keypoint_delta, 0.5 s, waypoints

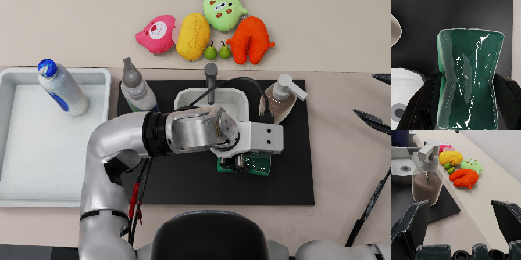R 268 680 298, -78 30 56, 48 -29 83, 63. L 62 762 216, 39 92 -3, -7 -1 -100, 45. Camera 849, -4 94 33, 100 4 0

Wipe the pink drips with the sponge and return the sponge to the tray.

R500500500498502496502499503 L344485502511497528498498490
